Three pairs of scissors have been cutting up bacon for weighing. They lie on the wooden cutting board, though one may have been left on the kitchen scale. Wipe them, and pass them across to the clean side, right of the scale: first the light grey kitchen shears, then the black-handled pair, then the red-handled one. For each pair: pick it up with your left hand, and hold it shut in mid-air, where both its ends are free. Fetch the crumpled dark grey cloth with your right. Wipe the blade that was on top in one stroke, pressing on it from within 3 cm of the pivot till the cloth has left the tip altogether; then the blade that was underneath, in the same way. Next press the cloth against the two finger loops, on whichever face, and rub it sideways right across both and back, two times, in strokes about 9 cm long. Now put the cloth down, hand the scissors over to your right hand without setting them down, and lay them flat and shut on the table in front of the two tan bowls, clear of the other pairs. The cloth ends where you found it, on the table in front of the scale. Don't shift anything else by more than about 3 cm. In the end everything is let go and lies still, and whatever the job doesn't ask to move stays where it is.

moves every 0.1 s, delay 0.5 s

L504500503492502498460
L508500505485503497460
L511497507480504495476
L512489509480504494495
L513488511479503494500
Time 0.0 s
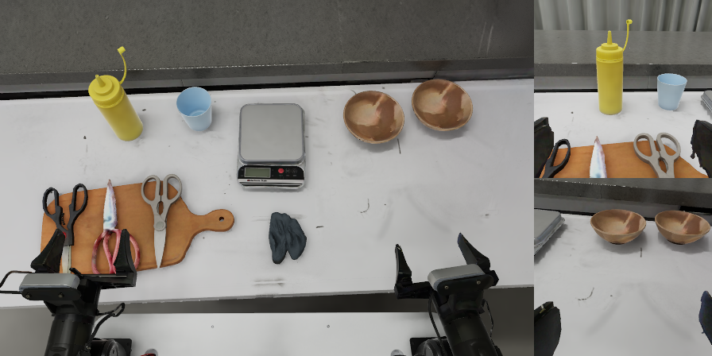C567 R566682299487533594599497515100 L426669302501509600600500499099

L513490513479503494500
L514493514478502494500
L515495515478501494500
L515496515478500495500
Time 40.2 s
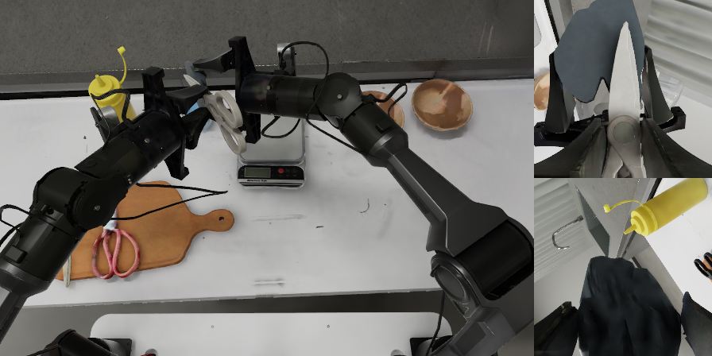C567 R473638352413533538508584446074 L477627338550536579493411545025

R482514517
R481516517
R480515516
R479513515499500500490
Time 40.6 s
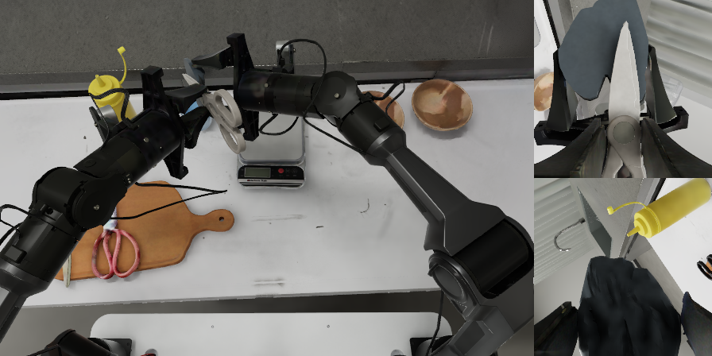C567 R472637353414532539507584446074 L476626338549536579493411545025

R484508508
R485507506
R485505506
R487504507
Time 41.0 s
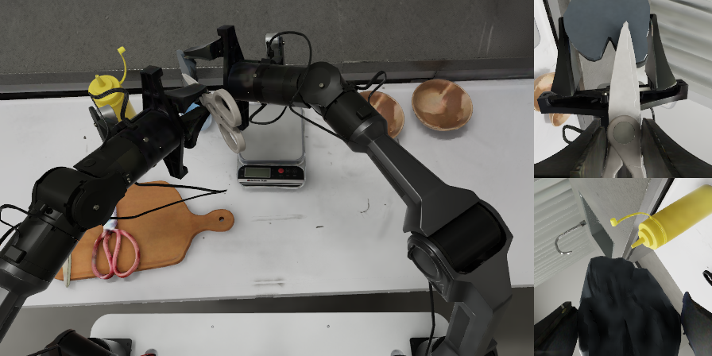C567 R468640359414532539506584446074 L476626338549536579493411545025

R493502506 L498501500
R497501507 L498501500
R497500507
R497499507
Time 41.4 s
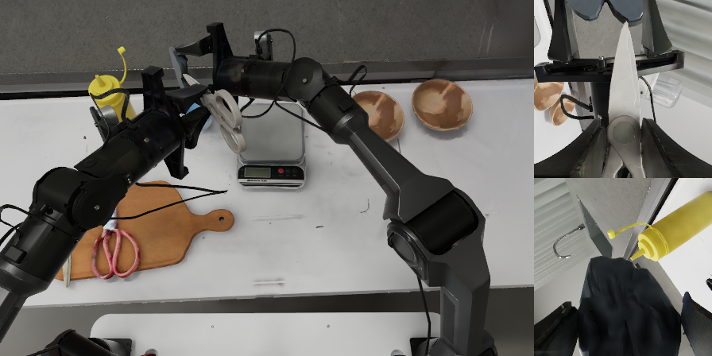C567 R463645364414533539506583445074 L477626338550536579493411545025

R497500507
R498499507
R498499507
R499497505
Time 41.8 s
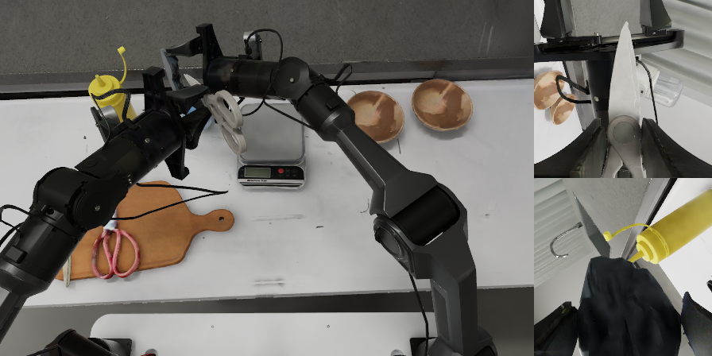C567 R459647366414533538507583445074 L477626338550536579493411545025

R501495503
R502494502
R502493502
R502493502
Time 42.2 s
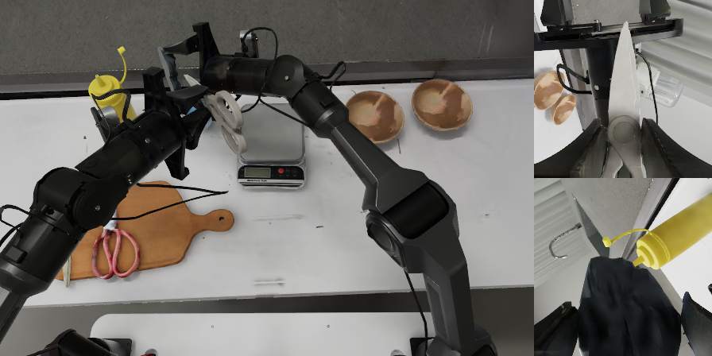C567 R457649368414533538508583444074 L477627338550536579493411545025

R502493502
R502494501
R502495501
R502495501
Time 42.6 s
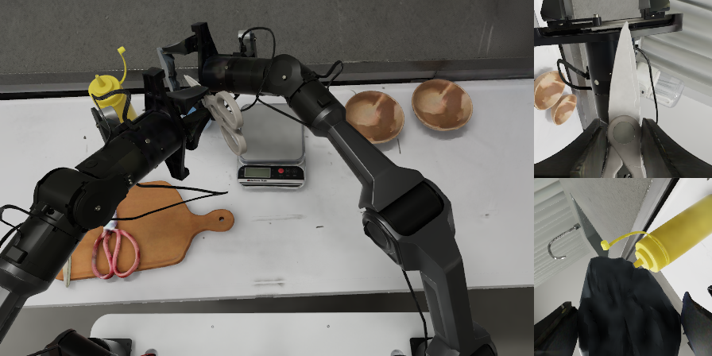C567 R457650369414534537508583444074 L477627338550536579493411545025

R502496501
R502496501
R502497501
R501498501
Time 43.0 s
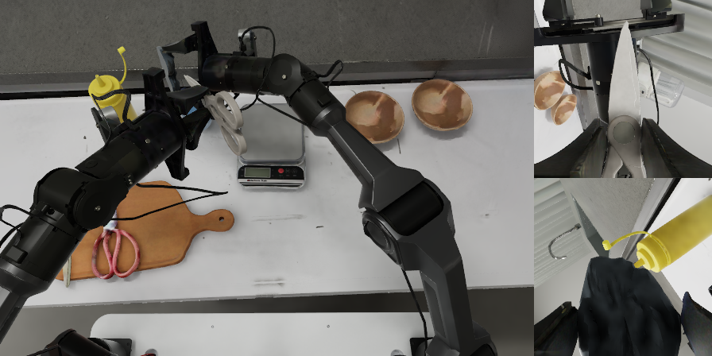C567 R457649369414533538508583445074 L477627337550536579493411545025

hold
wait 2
R515506499496500500490
R528511496492499501490
R534513495490499501490
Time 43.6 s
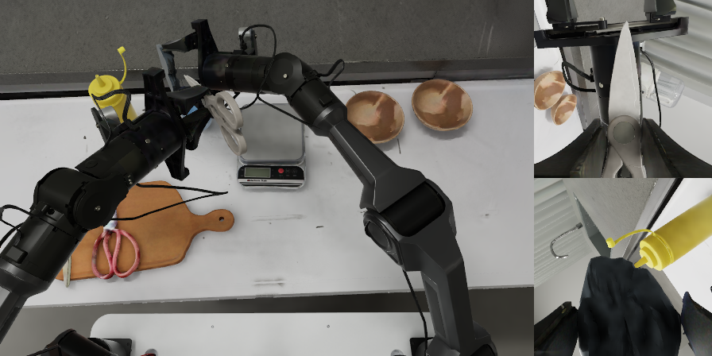C567 R457648369414533538507583445074 L477627337550536579493411545025

R532505484489498501490
R528497472488497501490
R524493464488495501490
R521490460489495501490
R520491460489496501490
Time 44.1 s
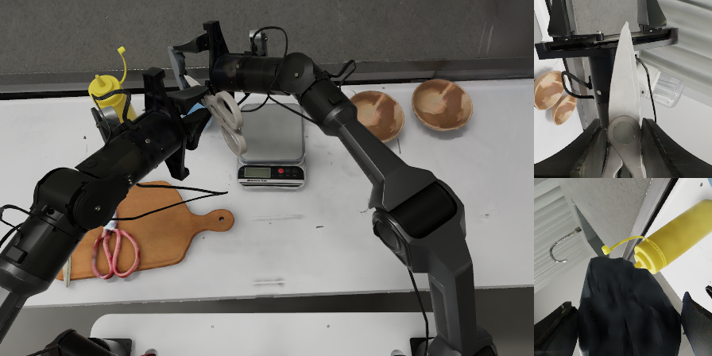C567 R461649369414534538507582443074 L477627337550536579493411545025

R519492460489496500490
R518494460490496499490
R517496459491496498490
R517499460491496497490
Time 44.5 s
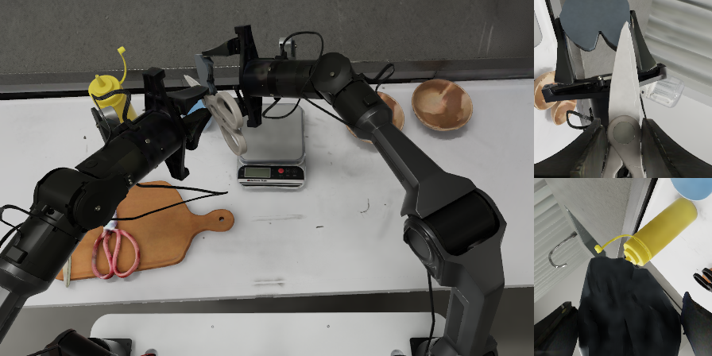C567 R475647363414538536506575434074 L477627337550536579493411545025

R516500460492496497490
R516501461492497496490
R516503462493497496490
R515504463493498495490
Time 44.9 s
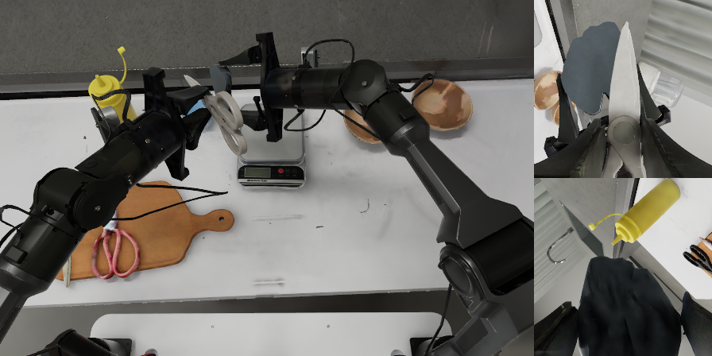C567 R483640352414539533506572430074 L477627337550536579493411545025

R514506463494498495490
R513508465494498495490
R505509466495498495490
R498509468496499495490
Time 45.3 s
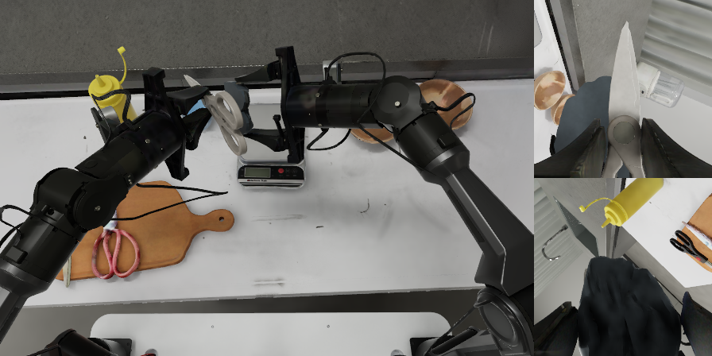C567 R489634341415541532508570429074 L477627337550536579493411545025

R489512479495499496490
R484515491494500497490
R481518500493501497490
R480518504493501497490
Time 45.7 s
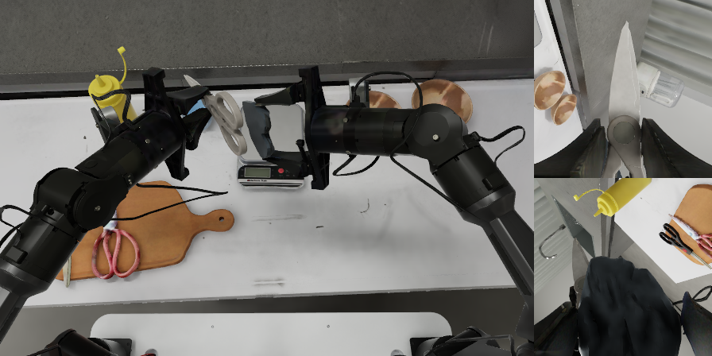C567 R497628328416543533509571431074 L477627337550536579493411545025

R483505513500502499490
R485493522507503501490
R486485529511504503490
R487482531513503503490
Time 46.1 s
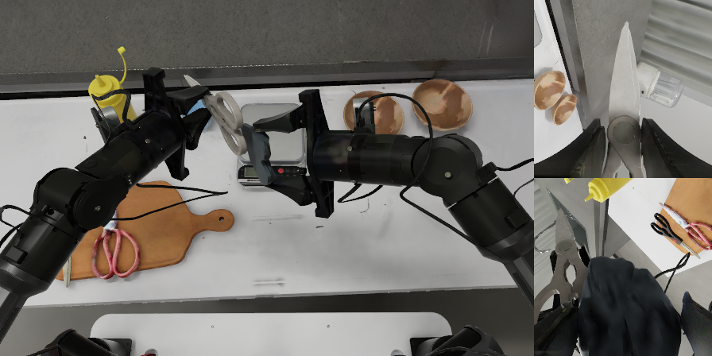C567 R496624316417545532512572432074 L477627337550536579493411545025

R486482532513503503490
R486482533513503502490
R486482533513504503490
R486482534514504503490
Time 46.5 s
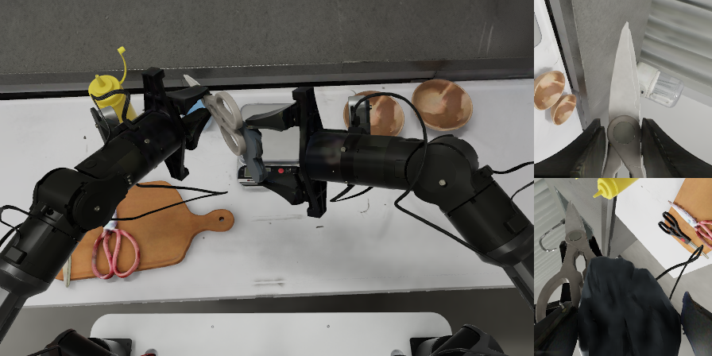C567 R494619317416541537509576436074 L477627337550536579493411545025

R486493528509503500490
R485505522504503496490
R486525512494502494490
R487541505486501493490
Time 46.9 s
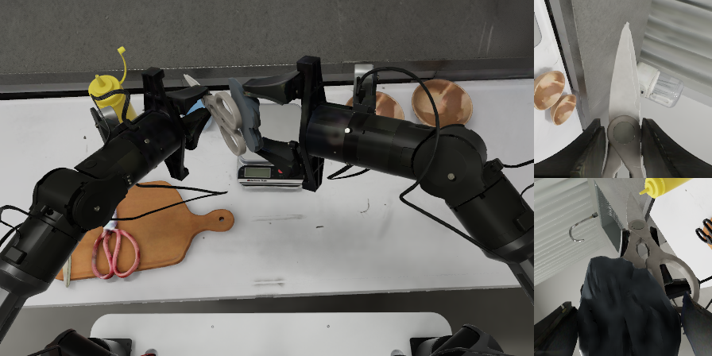C567 R493607322416528546503587451074 L477627337550536579493411545025

R488552499481501492490
R488558494479500491490
R488559491478499491490
R489557490478499491490
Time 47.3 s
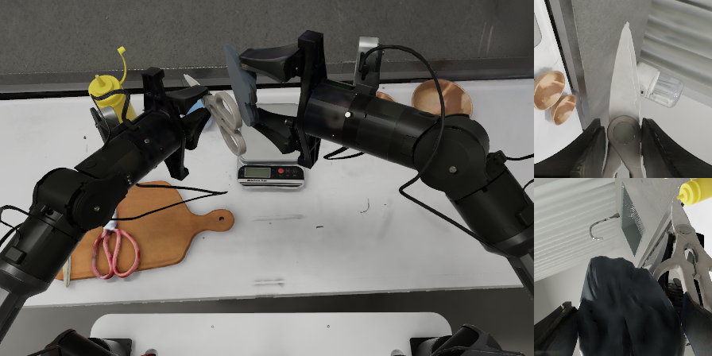C567 R493600325416521551501593463074 L477627337550536579493411545025

R490557490479499491490
R490557488479499491490
R489546494484500494490
R488534500489502496490
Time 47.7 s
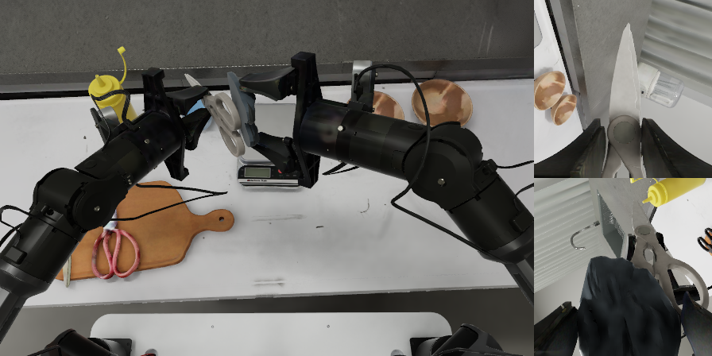C567 R493609322419533548505586449074 L477627337550536579493411545025

R488512511499502499490
R487497519507502500490
R486485525513502501490
R485476529517503502490
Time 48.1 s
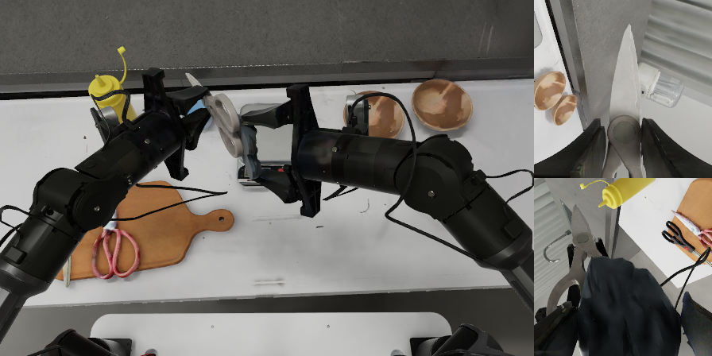C567 R493621316421546540509574433074 L477627337550536579494411545025

R485474531518503503490
R484476532517503502490
R484478534517503502490
R483478534517503502490
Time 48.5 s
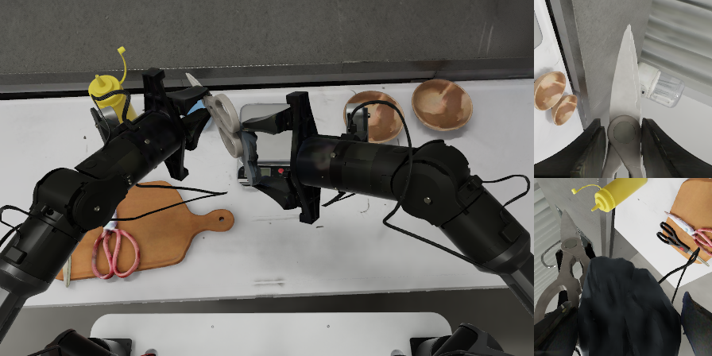C567 R493622316422547540508573432074 L477627337550536579494411545025

R484489529512503499490
R484499523507502497490
R485520513497502495490
R486537505489501494490
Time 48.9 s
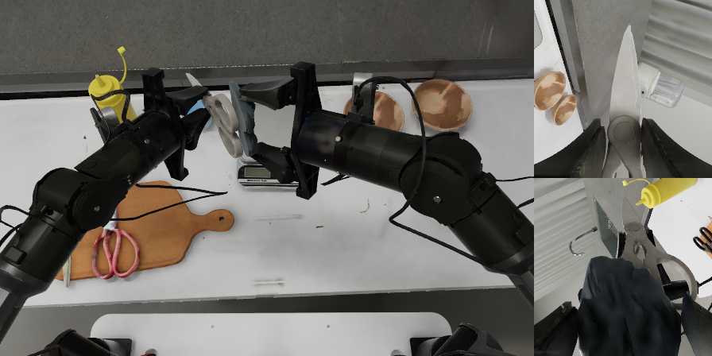C567 R493608321420532551503586450074 L477627337550536579493411545025

R486550499483501493490
R486557494480500492490
R486558492479500492490
R487556491480500492490
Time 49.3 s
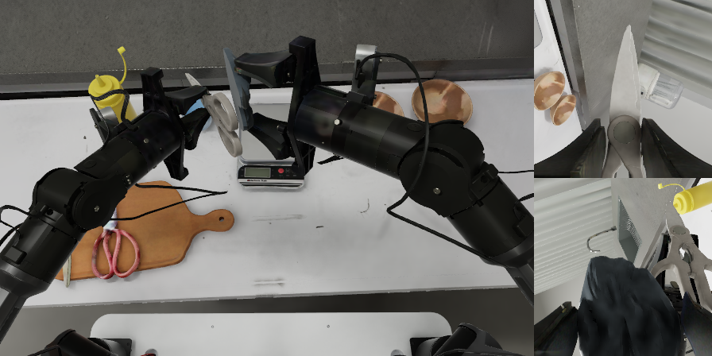C567 R492600324420524555501592461074 L476627338550536579492411546025

R487555490481500492490
R487551491482500493490
R487545495485500493490
R487538498488500494490
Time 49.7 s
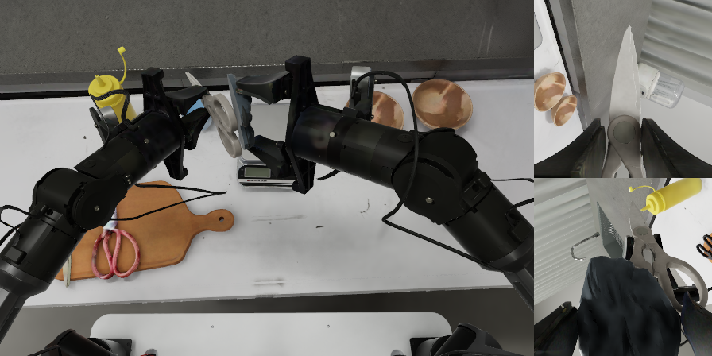C567 R492609321423536552504585448074 L476627338550536579494411545025

R487534500491499495490
R492530505494499495490
R495527508495499495490
R497525511496499496490
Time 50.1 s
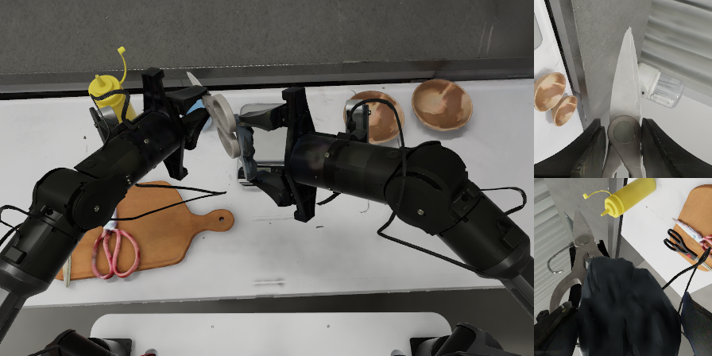C567 R492620316425548545507574433074 L476627338550536579494411545025

R498523513497499496490
R499522514498500496490
R499521514498500496490
R499521515498500496490
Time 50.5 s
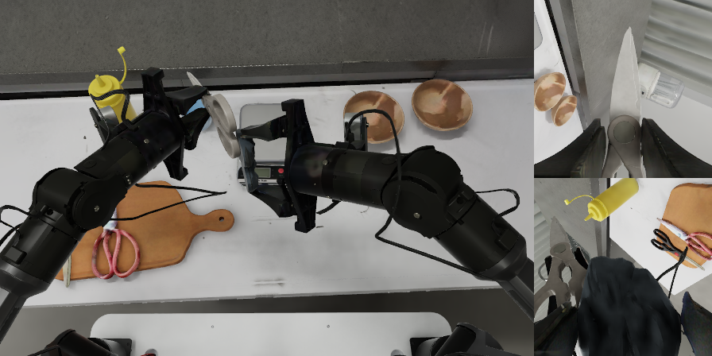C567 R493624313426552542508569428074 L476627338550536579493411545025

R498521514497500496490
R495521512497500496490
R493521511497500496490
R493521511497500496490
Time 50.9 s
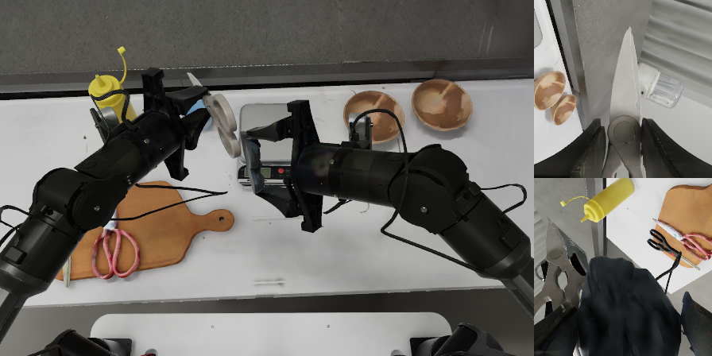C567 R495625314425552541509569428074 L477627337550536579493411546025

R493521511497500496490
R492520511497500496490
R493518510497500496490
R495514508498501497490
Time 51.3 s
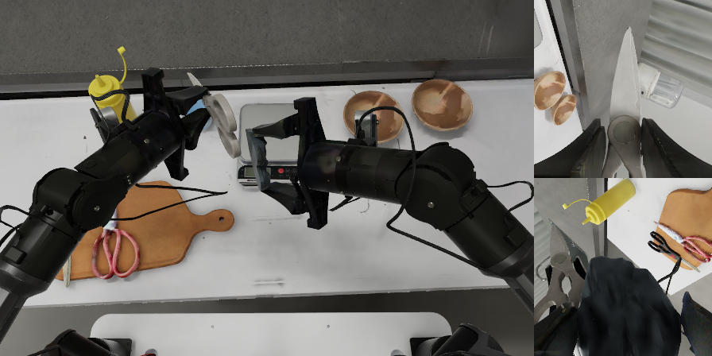C567 R496625315425552541509569428074 L477627337550536579493411546025

R497506504
R499501502
hold
hold
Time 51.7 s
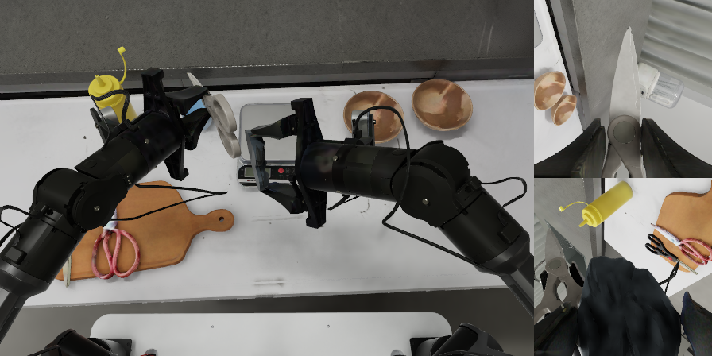C567 R496627316426554540510568428074 L477627337550536579493411546025

hold
hold
R506511504505497496490
R513523507510493492490 L499500500
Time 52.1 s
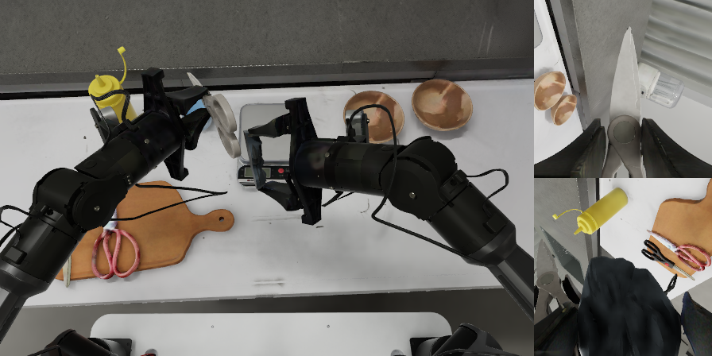C567 R495630318427556540511567426074 L477627337550536579493411546025

R514532506514490488490 L499501500
R512534503516489487490 L498501500
R509533499516488487490 L498501500499501499490
R509534498516488487490 L497502500
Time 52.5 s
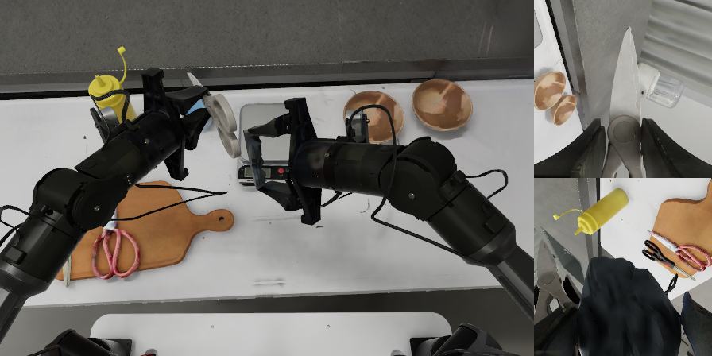C567 R495631318428556540512567427074 L477627337550536579493411546025

R508536495516487486490 L497503499
R508538494516487486490 L498504499
R507538493516486486490 L497505499
R508538493516486485490 L497505498498501500490
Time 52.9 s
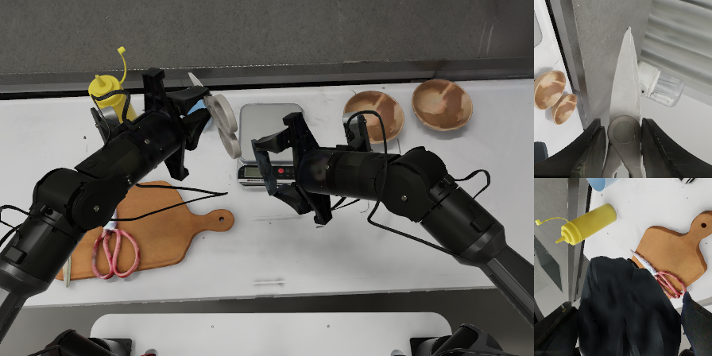C567 R498643319431561540529573438074 L477627337550536578493411545025

R508536493516486485490 L497505498
R508536493516486485490 L498505497
R508534494516486486490 L499504497
R508533494515485486490 L499502497499501499490
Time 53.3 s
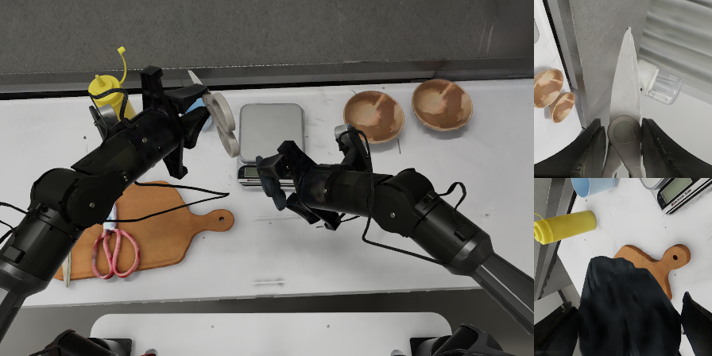C567 R500656317435565540547575455074 L477626338551535578493411545025

R507532495515485486490 L499500498
R507532496516485485490 L499499499500502499490
R506530497516485486490
R506528498516484486490 L499499499
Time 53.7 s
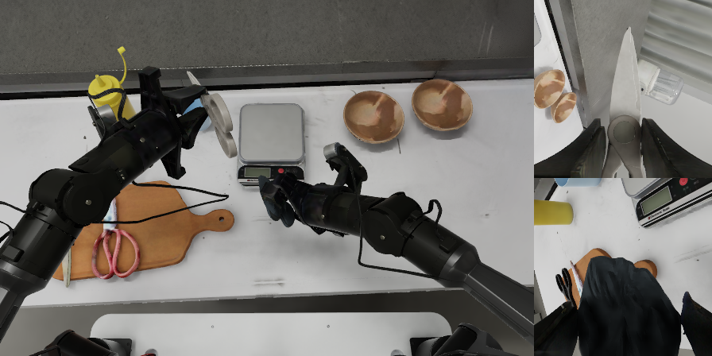C567 R502669314439568541564573475074 L476627338552536578493411545025

R505525499516484486490
R505523500516484487490 L499499499500501499490
R504521500517485488490
R503520500517484488490
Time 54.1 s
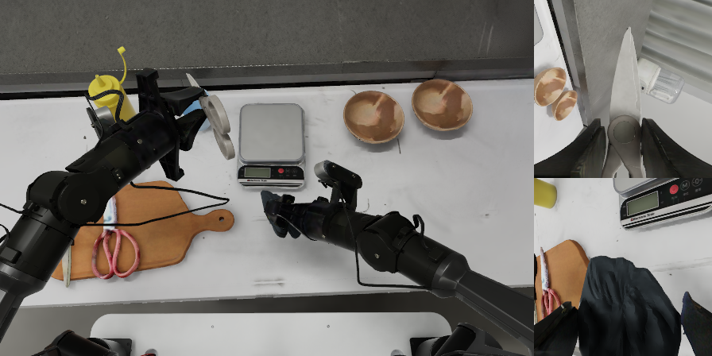C567 R504679312442569542576565497074 L475627337553536577493411546025

R502519500517484488490
R501518500517483488490
R500518500517483488490
R500517500517483489490
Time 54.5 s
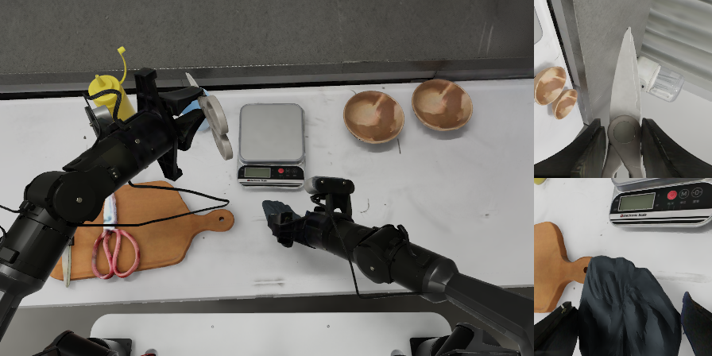C567 R506687311444570545582553520074 L475627337554535577493411546025

R499517500518483489490
R497517499518483490490
R496519499517484491490
R497518498514485493490
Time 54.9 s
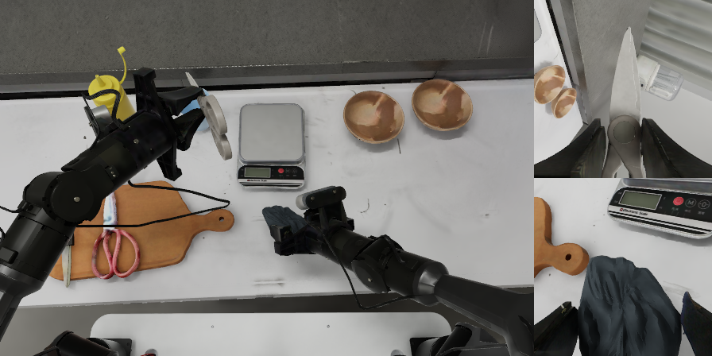C567 R507694311444568547582538542074 L475627337554535577493411546025

R497516498512487494490
R497510497509490496490
R498507498506494498490
R499507498504496499490
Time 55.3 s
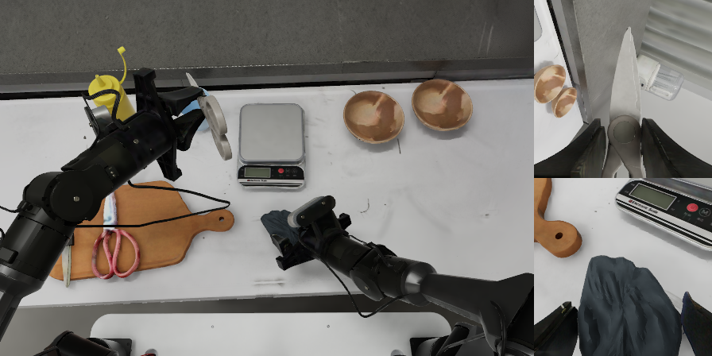C567 R507700311444566549577520561074 L475627337554535576493411546025

R499508497503496499490
R499508497503496499490
R499508496503496499490
R499507496502496500490
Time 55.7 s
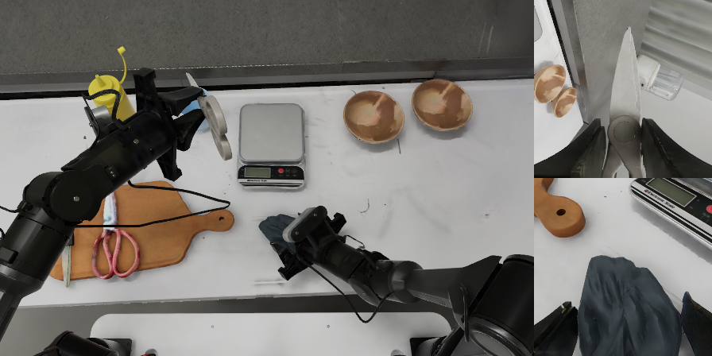C567 R506706311442564550570508571074 L475627337554535576493411546025

R499504497502496500490
R499501497501497500490
R499500498
R500500498
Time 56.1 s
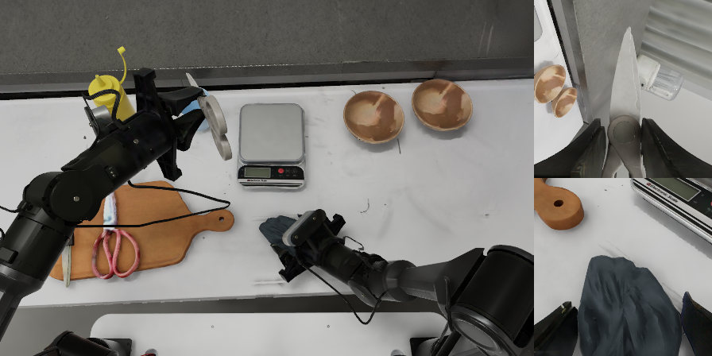C567 R507709311441564550569506572074 L475627337554535576493411546025

R500500498
R500500498
hold
hold
